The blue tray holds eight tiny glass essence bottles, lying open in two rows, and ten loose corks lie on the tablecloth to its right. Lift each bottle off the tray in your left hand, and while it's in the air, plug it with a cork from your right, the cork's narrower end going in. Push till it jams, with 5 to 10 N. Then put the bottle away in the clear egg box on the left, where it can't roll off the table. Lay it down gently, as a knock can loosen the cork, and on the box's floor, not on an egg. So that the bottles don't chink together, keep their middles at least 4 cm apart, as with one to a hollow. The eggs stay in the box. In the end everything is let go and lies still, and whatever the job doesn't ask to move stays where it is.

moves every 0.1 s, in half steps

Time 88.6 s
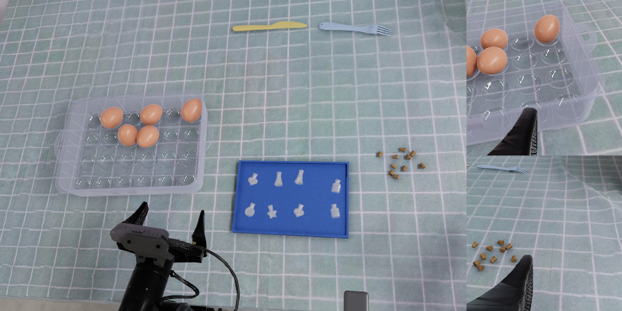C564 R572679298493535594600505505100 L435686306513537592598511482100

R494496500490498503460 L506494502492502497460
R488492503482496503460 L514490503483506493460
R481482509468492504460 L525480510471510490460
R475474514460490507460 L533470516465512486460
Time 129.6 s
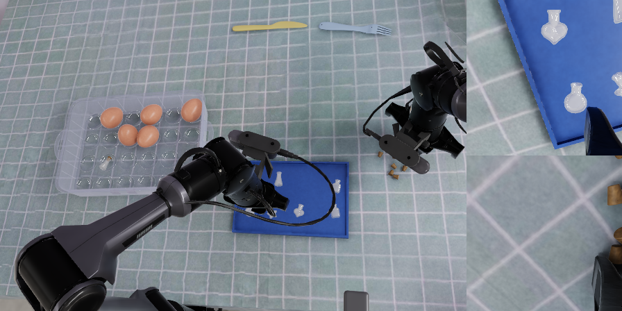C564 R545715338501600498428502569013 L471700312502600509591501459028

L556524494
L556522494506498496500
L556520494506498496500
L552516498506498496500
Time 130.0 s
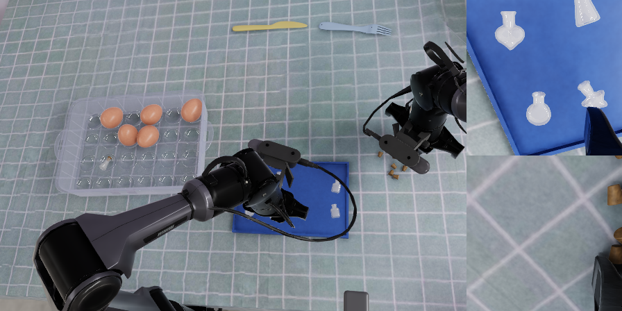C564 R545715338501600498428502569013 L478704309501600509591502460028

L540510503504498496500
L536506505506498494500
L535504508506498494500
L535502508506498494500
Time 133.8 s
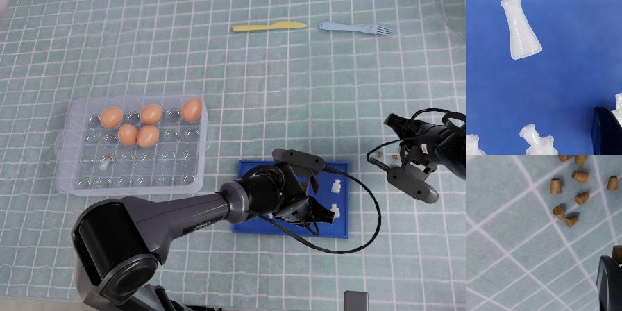C564 R539699336484586549421459546007 L487713309503599512593501464019

R469452510544482529500 L502450500500500500495
R477462510531488520500 L504456500500500498507
R485470511521492511500 L506470500
R495478510510496505500 L506482496
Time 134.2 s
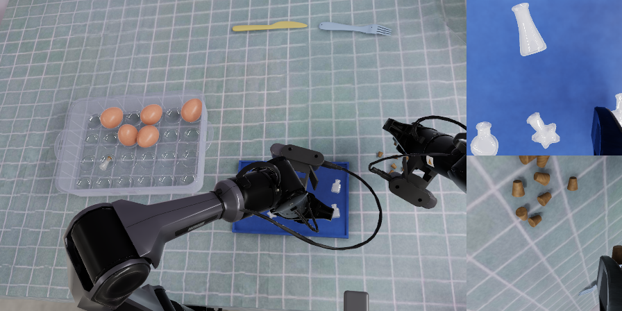C564 R535695337473576559423446534007 L487709310503599513593502463019

R499484508508498503500 L506484498
R501486508506498502500 L506484498
R501486508506500502500 L506484498
R500488506 L506488498
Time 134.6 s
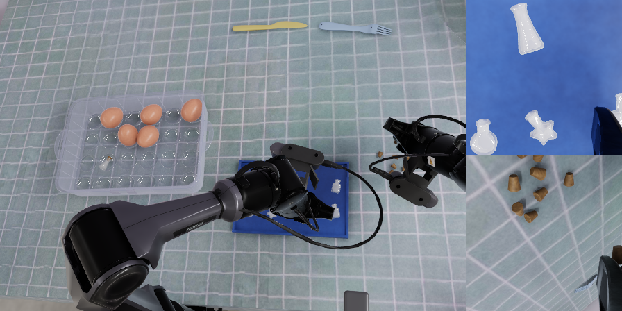C564 R535694337472575560423445533007 L488707310503599512593501464019

R498492504 L504492498
R498496504
hold
hold
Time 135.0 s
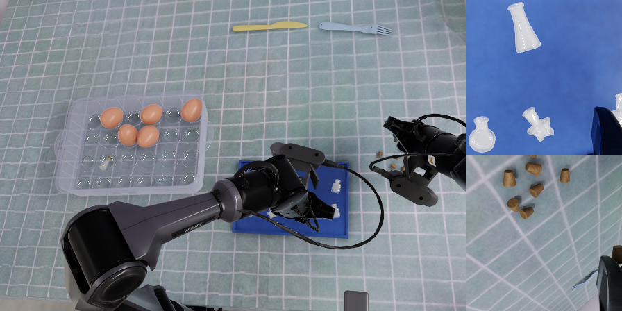C564 R535693337472574561423444532007 L488707309504599512593501464019

hold
R480496497504494506500 L496494502502502494500
R457492493509488511500 L494488504505504488500
R433490487511480517500 L488484507509508481500
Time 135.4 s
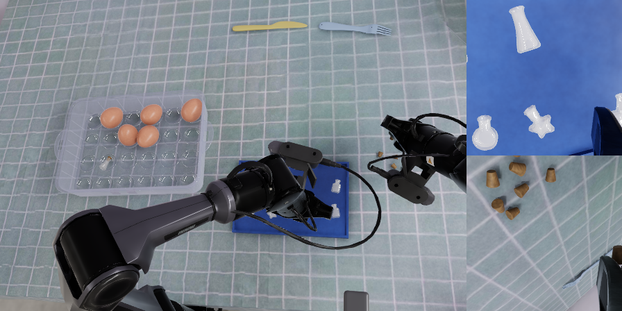C564 R532692338467570563425440528007 L487704310508599514592498462019

R416494478512474521500 L487484509511508479500
R428500479509478517500 L491490509509508481500
R426502477507476520500 L491488509511508481500
R420500475506474522500 L489486509515508479500
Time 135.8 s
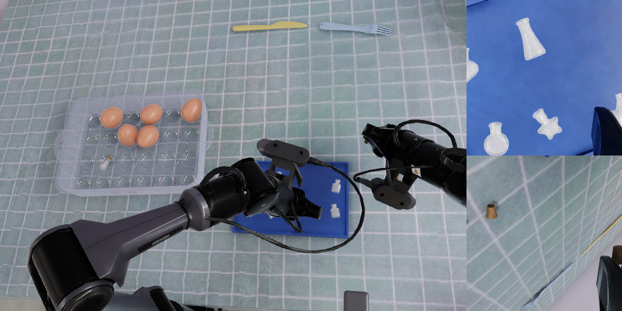C564 R520690336452561563430430514007 L485701311519596518590491457019

R430502477503478520500 L491488509513506483500
R426502475502476522500 L491486511515506481500
R420500473502474524500 L489484511517506481500
R432500477499478520500 L491488509515506483500
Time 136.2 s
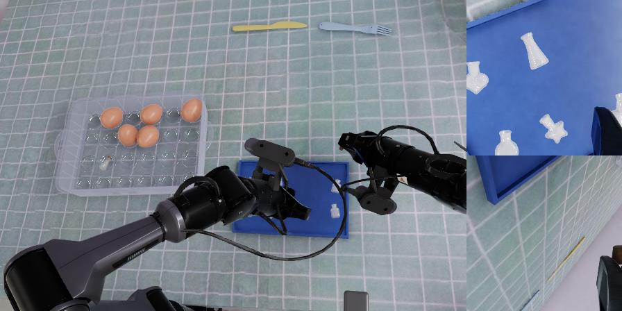C564 R509689333437552558438421504007 L484698312529592525587485453019

R426496477502478522500 L493486511517506485500
R425492481500478524500 L493484513517506485500
R429492483500478524500 L493484513517504485500
R437490484499480520500 L497486516513504487500
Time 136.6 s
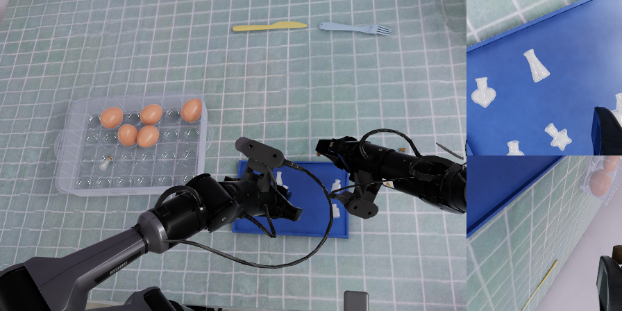C564 R499688331426544551448415498007 L482694313537587531584483448019

R445494484499482518500 L501490518509502491500
R451496485499484516500 L503492518508502493500
R459496487499486512500 L503492516508500493500
R467496488499488510500 L503492514506500496500
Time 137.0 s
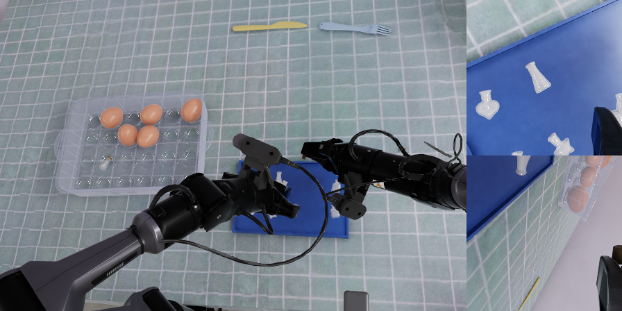C564 R493687330419537546455411494007 L483693315540585533582483446019

R471498488497490508500 L505494514506498496500
R471500488497490508500 L505494514
R471500488497490508500 L507492518
R469498488499490508500 L507492520
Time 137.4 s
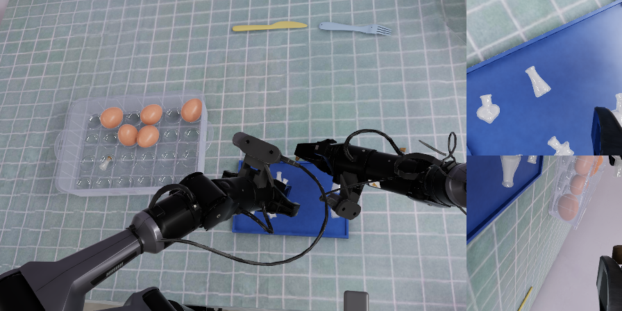C564 R490687330416534543459409493007 L483692316541585534582482446019

R473500490498492506500 L507494518
R479500489498494504500 L505500514
R485502491498494502500 L503502510
R487502493 L503504510
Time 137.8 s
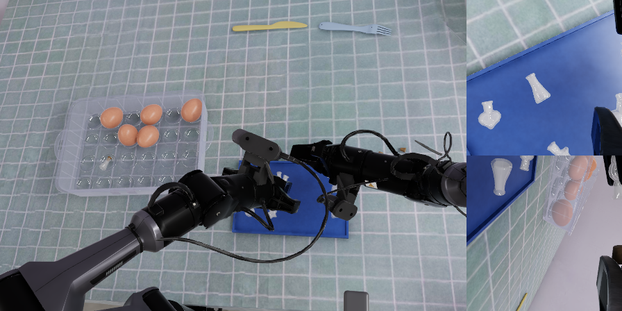C564 R488686329415533541461408492007 L483691316541584535582482446019

R489502493 L503504510
R490502495 L503504508
R492502495 L503504508
R494502496 L502502506
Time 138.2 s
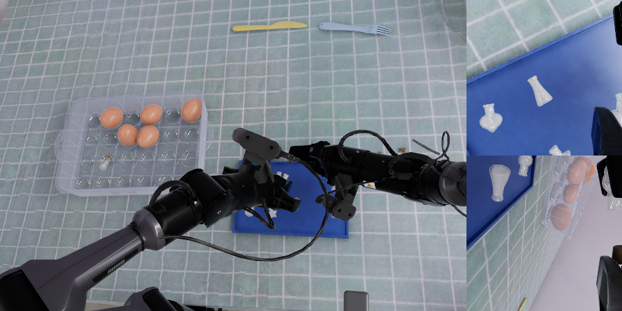C564 R487687328414533540461408492007 L483692317541584535583482446019

R498502496
hold
hold
hold
L502496504500500500504
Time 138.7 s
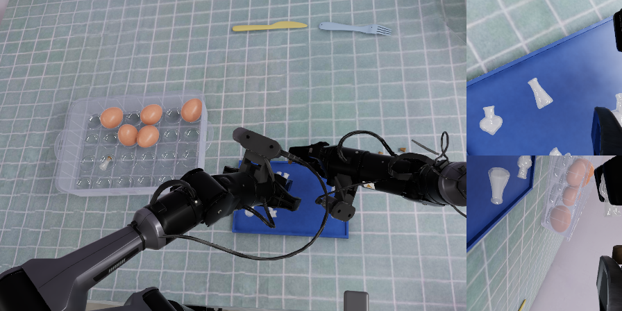C564 R487687328414532539462408492007 L484692318541584536583482447019

L507492512
L507490514
L505492512
L500496504
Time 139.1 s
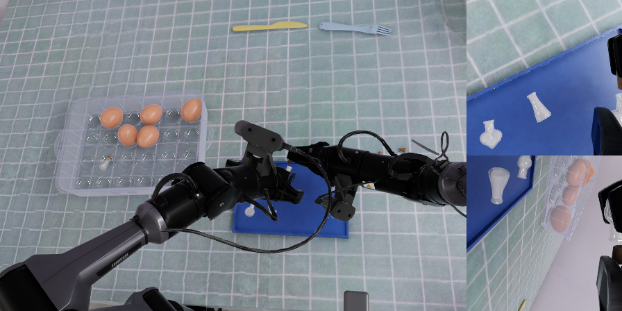C564 R487687328414532539462408492007 L485690320542583537582482446019

hold
L496504496
L496504494
L496504494
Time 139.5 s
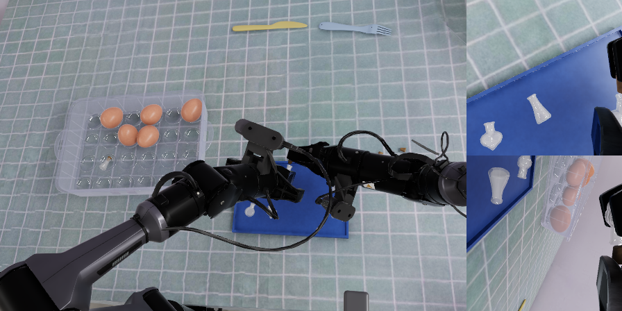C564 R487687328414532539462408492007 L485690320542583536582482446019

L496504496
L498502498
hold
hold
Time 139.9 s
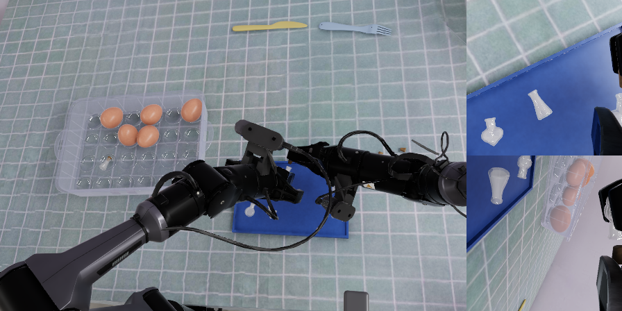C564 R487687328414532539462408492007 L485690320541584536583482447019

hold
L498498500
L498498502
L500496502
L502496504
L502496504
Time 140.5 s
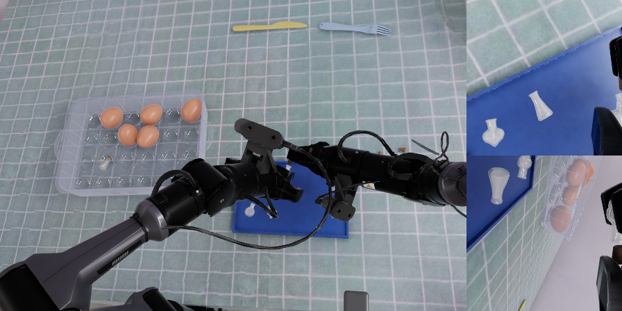C564 R487687328414532539462408492007 L485690321541584536583482447019

L502498504
L502498504
L504498504
L504498506
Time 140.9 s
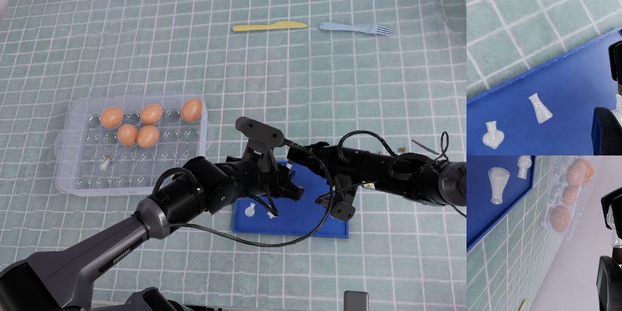C564 R487687328414532539462408492007 L485689321541584535583482447019

L505496508
L505494512
L507492514
L507492512
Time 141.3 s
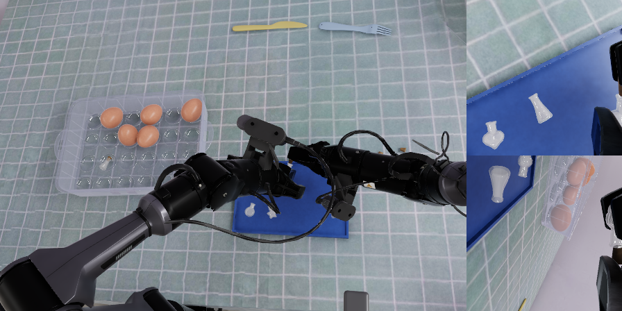C564 R487687328414533540462408492007 L485689321540585534583482447019

L507492510
L507492510
L504494506
L504496506
L504496506
L504496506
L504496506
L504496504
L504496504
L502496504
L502496504
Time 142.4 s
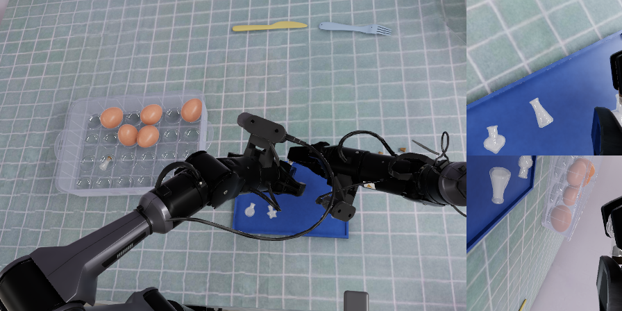C564 R487687328414533539462408492007 L486689322540585535583482447019

L502496502
L502496502
hold
R498500500500500500514
R498500500500500500513
R498500500500500500507
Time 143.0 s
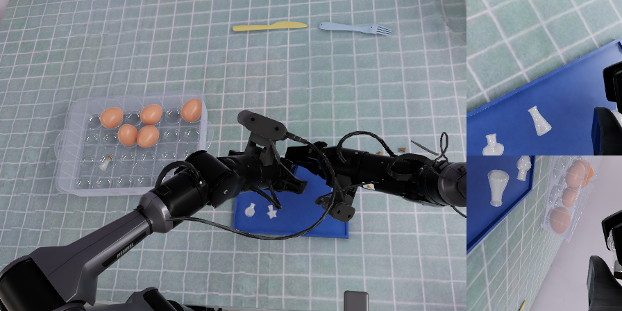C564 R487687328414532539462408492020 L487688323542583537582482446019

L496504494
L496506494
L496506494
R507494514 L496506494
R514488525 L496506494
R512486527510498503500 L496504494496502500500
R508486530523496506500 L496504494494504498500
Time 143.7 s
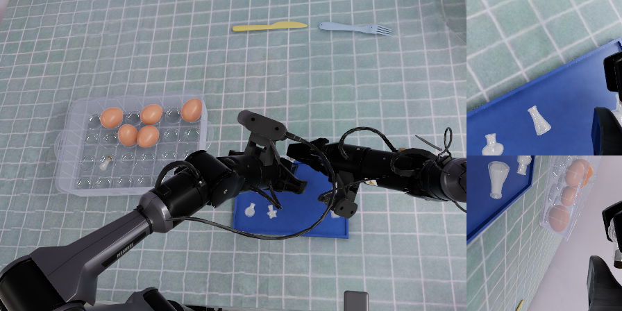C564 R488686329413531538462408489020 L487688323542583536582481446019

R504486526531494510500 L496504496494504494500
R502484524537492511500 L498502498495504492500
R504484522527496510495 L498502498498502496500
R503484518515500507495
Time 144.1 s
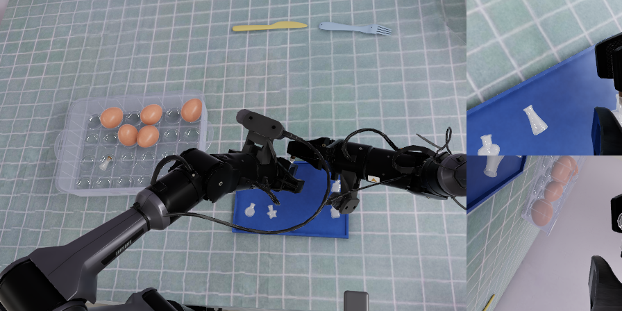C564 R487686331410522537467410473016 L487688323545583533580478445019

R503488516506502504494 L498504498
R503490514502504504495 L498504498
R505490514502504502495 L498504498
R505492514502504502495
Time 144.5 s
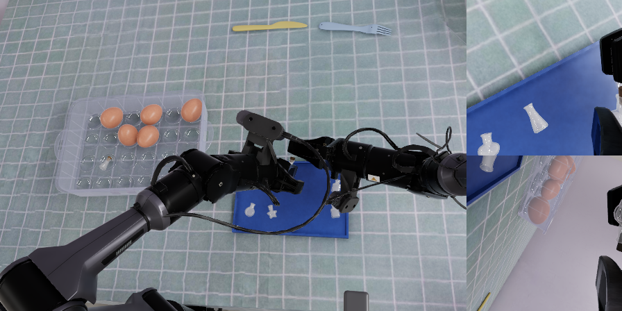C564 R487685331410521537467410472006 L486689323545583532580478445019

R505492512502504502495
R503494508
R500496504
hold
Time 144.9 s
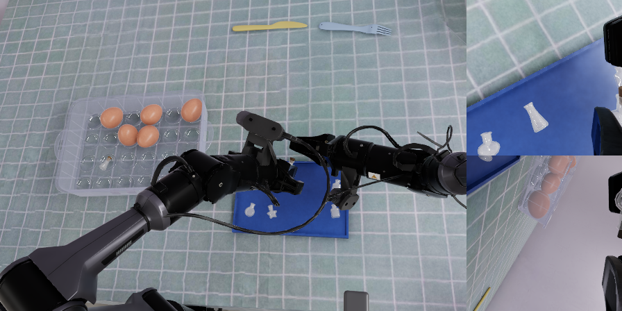C564 R488684333410520539467410472000 L486689323545583532580478445019

hold
R495504490
R491508483
R490510479
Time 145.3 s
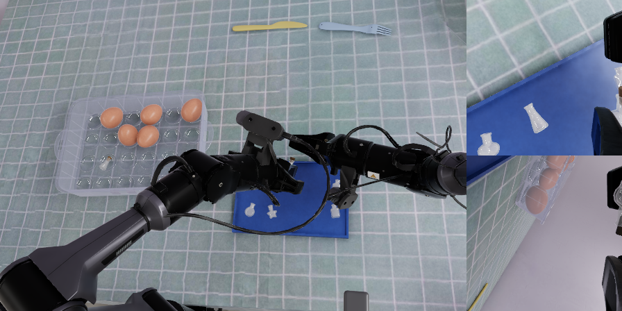C564 R487684333410519540468410471000 L486689323545583533581478445019

R490516473 L500498502
R490520473 L502496504
R492520474 L502496504
R492520476 L503496508
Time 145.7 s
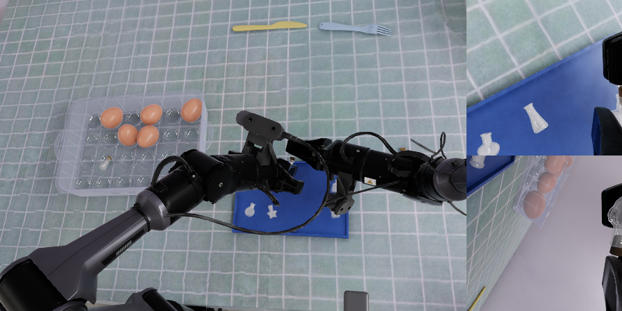C564 R486684331410518541468410470000 L486689323545583533581478445019

R494520476 L505494510
R494518476 L505494510
R494518476 L507494510
R494518478496496496500 L505496510
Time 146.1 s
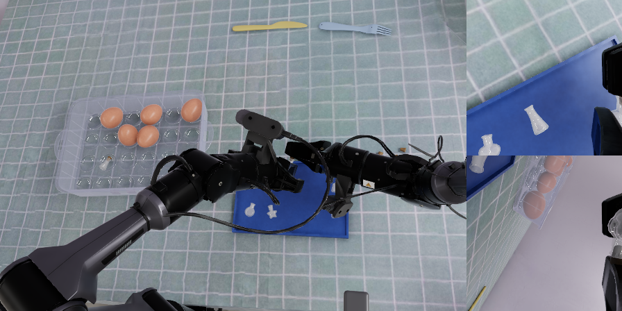C564 R486684330411518542468410471000 L487688323545583533581478445019

R494518478496496496500 L505496508
R494518478496494496500 L505496508
R494520476496494496500 L505496508
R494518476496494496500 L505496508
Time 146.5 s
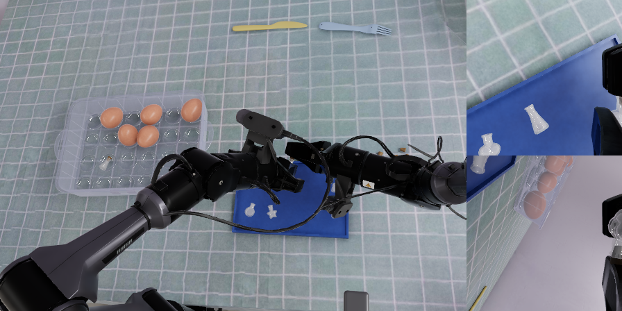C564 R486685330411518542468410471000 L486689323545584532581478445019

R494516478496496496500 L505494508
R497514482496496498500 L507492508
R497512484 L507492510
R495508486 L505490510
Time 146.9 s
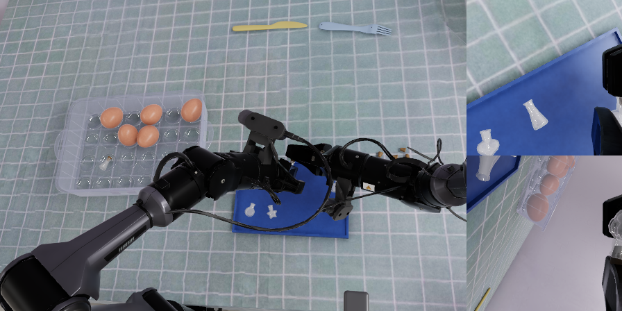C564 R486686330411519542468409472000 L487689322544585530581478445019

R495506488 L505490512504500496500
R495506488 L505488510504500496500
R495504490 L505490510504500496500
R495504490 L505490510504498496500
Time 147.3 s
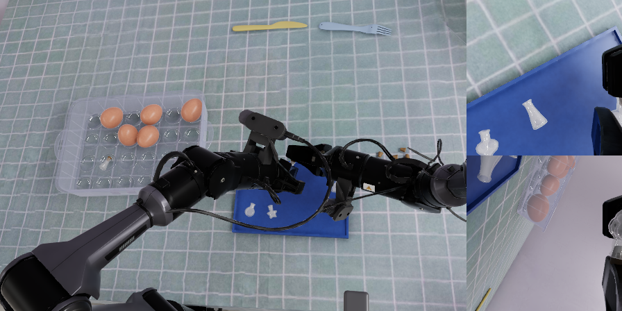C564 R486686329411519542468409472000 L487690322544585529580477445019

R495504492 L505490510504498496500
R495504492 L505490510504498496500
R495504492 L505490510
R495504492 L505490510
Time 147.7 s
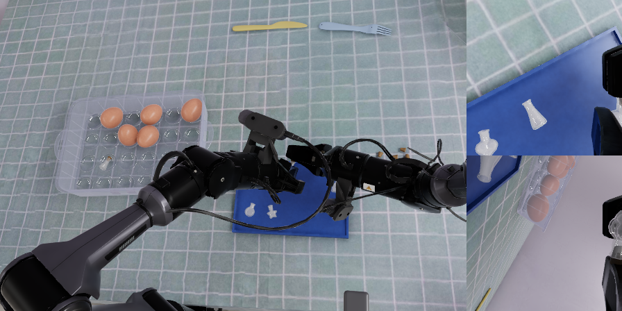C564 R486686329411519542468409472000 L487690322544585529580477445019

R495504492 L503492508
R495504492 L503492508
R495504492 L505492508
R495504492 L505492508
R495504492 L503492508
R495504492 L503492508
R495504492 L505492508
R495504492 L503492508
R495504492 L503492508
R500500502 L500496502
R503496510 L496498494
R523490512 L466502500502494504500
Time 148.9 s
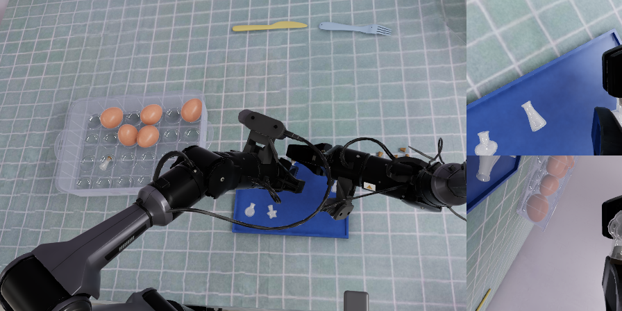C564 R486686330411518541469409472000 L487689323545584530580477445019

R541484515500498496500 L436506506501488508500
R549484517 L426508507497486512500
R554494520499510486513 L412518506491484517500
R559496534501520482513 L405532493482488523500
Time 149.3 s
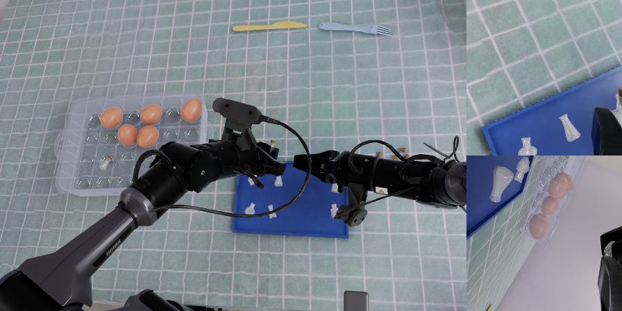C564 R490687324409525534465411472009 L477685331542581541586479454019

R564488550505530480508 L398542481474488526500
R554484552505528486500 L423546465474496524500
R550486555505530484500 L425546463472496524500
R550488557505530482500 L417544466468492524500
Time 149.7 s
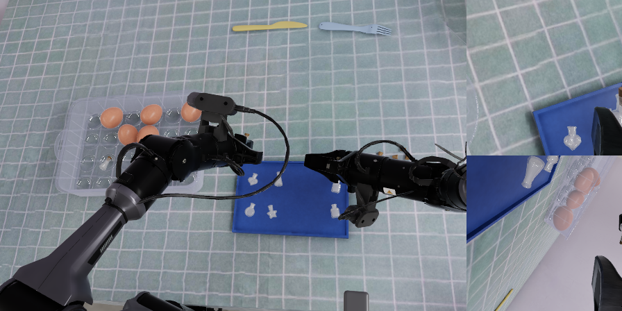C564 R495688326415535540453416475013 L466685335533584542591483463019

R552492555504532478500 L406544470466488526500
R552494553502532478500 L402546469462488527500
R552496551500532476500 L404550469460488525500
R549494549498532476500 L407552466457488523500
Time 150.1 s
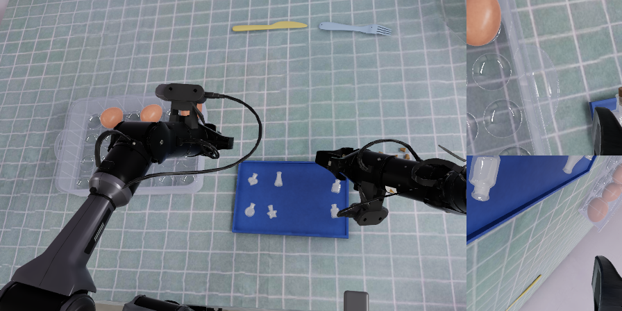C564 R500692327426549546438424481013 L451685340521589541596489475019

R548494549496532478500 L409552464455488521500
R546492551496530478500 L409550464453488519500
R544486553499530480500 L413550464453488519500
R546486553494532478500 L415552462453488517500
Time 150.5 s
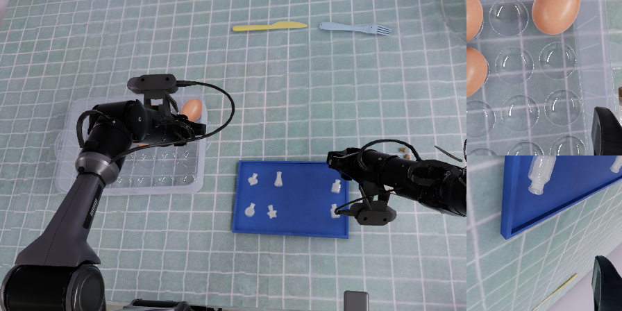C564 R506696329440562550425435490013 L436686345510593535599494487019

R550488551492534474500 L417554462453488515500
R541484547493530482500 L439550454457494511500
R543486545489530483500 L454556451458496507500
R545490545485532481500 L460564449460496507500
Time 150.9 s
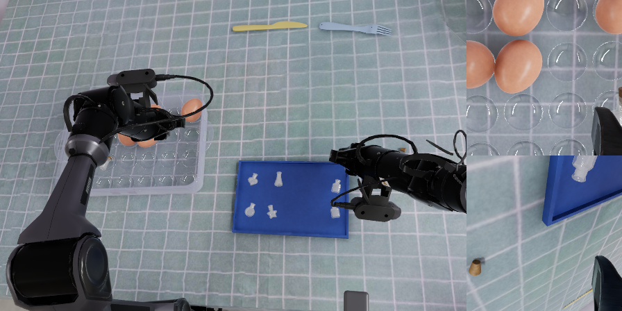C564 R511698331456574550415448502013 L425689348503596528600498495019

R547492545478534477500 L468570448460498505500
R551500543474536476500 L474572448462498505500
R549504537470534478500 L488570447466502502500
R548506533469534480500 L496568446472504502500
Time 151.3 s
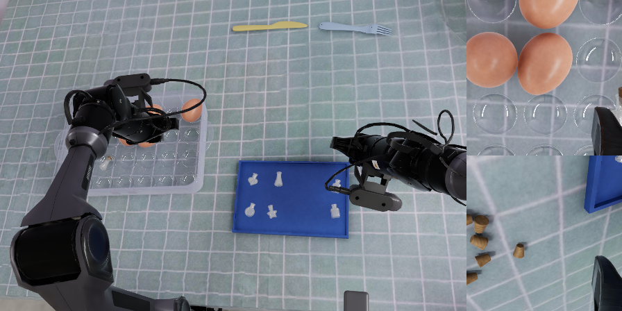C564 R516701334475587544409464520013 L420695349501597523600499498019

R548506531467534482500 L502568444474504502500
R548506529463534485500 L506572439472504500500
R550504529461534487500 L508572437470504500500
R548504527461534487500 L508572435470504500500
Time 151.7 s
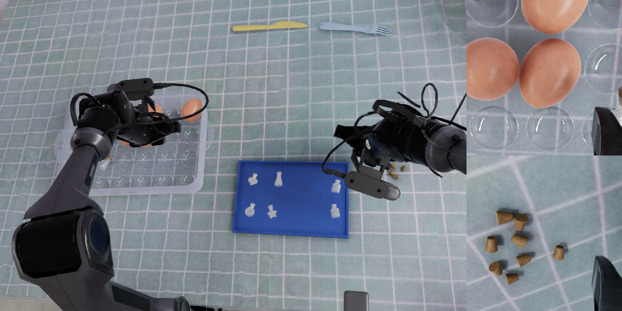C564 R522705336492596528409482537013 L420700349500597524600500498019

R546504525459534491500 L508566435470504500500
R544502523459532493500 L508560435470504500500
R533496520472524498500 L508552435470504500500
R527496516476522502500 L507548433470504500500
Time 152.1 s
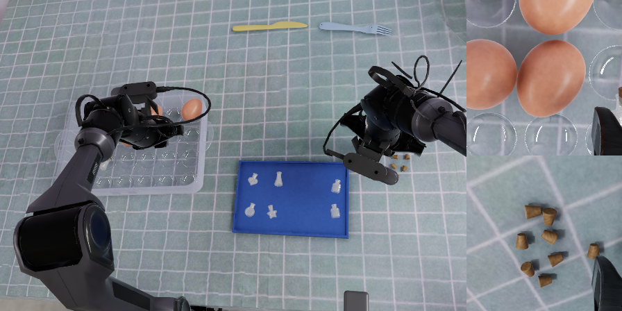C564 R527709337502600509413497549013 L419703350500597524600500498019

R521496517480520503500 L507548431470504500500
R521496519480520505500 L509548431470504500500
R519492519484518505500 L509546431470504500500
R515492519490514507500 L509546433470504500500
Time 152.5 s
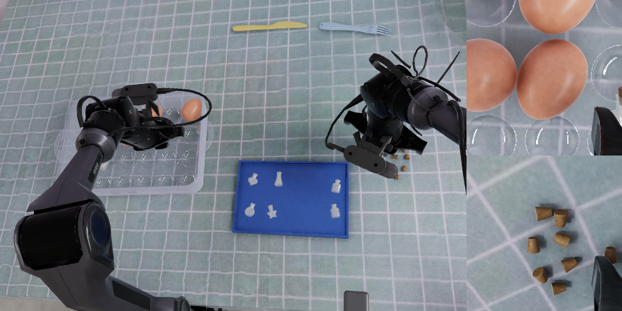C564 R529711337505600500416504554013 L419704350500597524600500498019

R511494517494512506500 L509546433470504500500
R509496517497510508500 L509546431470504500500
R507494520499510508500 L509544431470504500500
R507488520499510508500 L509542431470504498500
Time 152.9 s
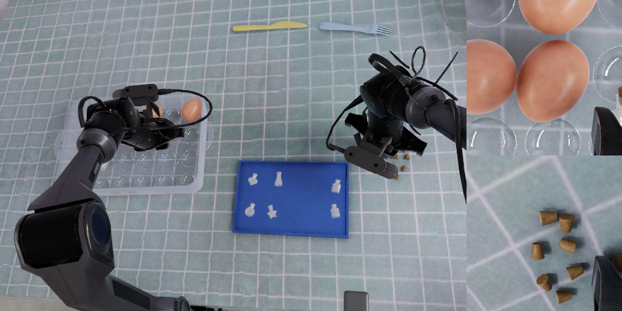C564 R529713337505600497416506553013 L419705350500597524600500498019

R506486522501512508500 L509540431470504498500
R506486522501512508500 L509540431470504498500
R507484520501512508500 L511540431470504500500
R506482522501510510500 L510534439474504500500
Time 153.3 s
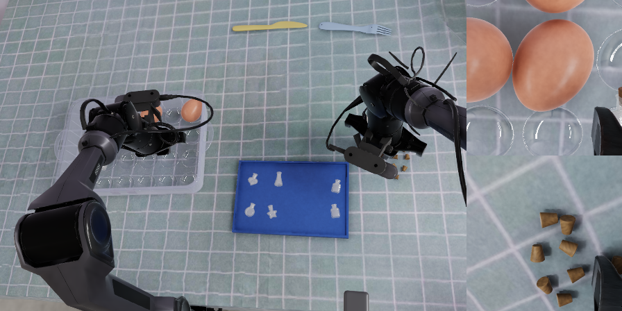C564 R529714337505600497416506554013 L420708346500598519600500498019

R506480522501510510500 L507522455480504499500
R505484518501508508500 L506510474486502499500
R503488510500506504500 L503504488492502501500
R502492502 L502500496
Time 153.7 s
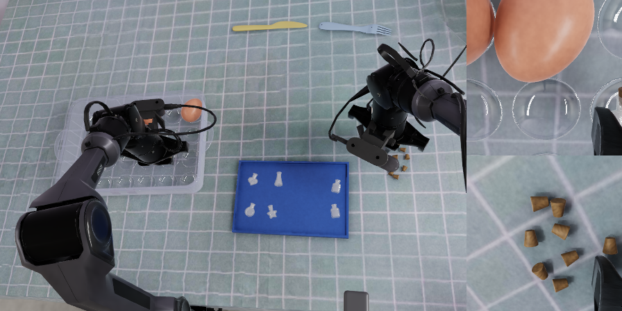C564 R530712339502600497418503557013 L420710342501599512600500496019

R500494500
R500494500
R500496500
hold
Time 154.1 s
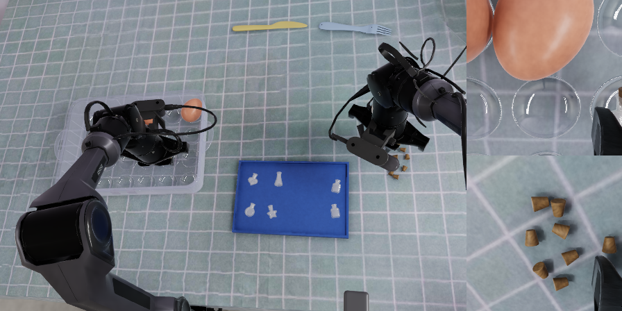C564 R530712339502600497418503558013 L420710341501599511600500496019

hold
hold
hold
hold
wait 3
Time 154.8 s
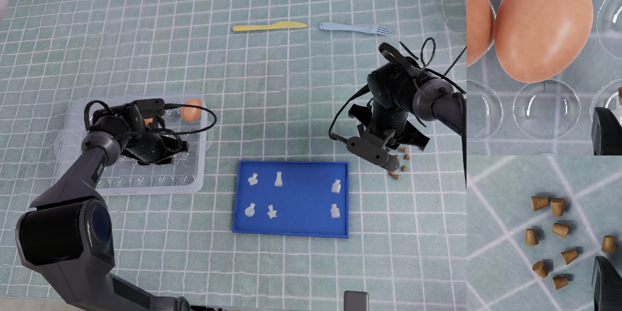C564 R530711339502600497418503558013 L420710342501599512600500496019

R502504498500498500500 L500500500500500500514
R504508496 L500500500500500500509
R504516496 L500498500
R502522498 L500496500
